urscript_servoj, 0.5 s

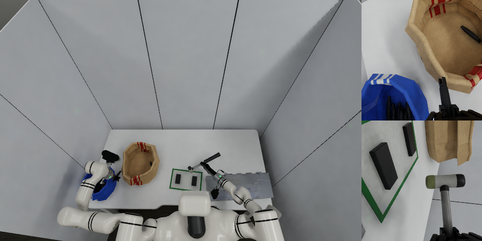R joints 11 113 -130 -52 -1 -23 -71, 422 -73 104, 74 58 -35, 22 28 93, 13. L joints -11 -61 93 92 108 83 -168, 310 451 212, 19 3 -98, -39 -91 -11, 15. Camera -104 41 1459, 54 1 -84, -2 -100 -3
servoj([0.1941, 1.9692, -2.2762, -0.9021, -0.0175, -0.4087, -1.2419]) # right
rq_move(202) # right
servoj([-0.1911, -1.0637, 1.6312, 1.5994, 1.8872, 1.4410, -2.9252]) # left
rq_move(195) # left

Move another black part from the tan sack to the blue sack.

rq_move(255) # right
servoj([-0.2042, -1.0994, 1.5888, 1.0710, 1.9167, 1.3204, -2.5449]) # left
rq_move(202) # left
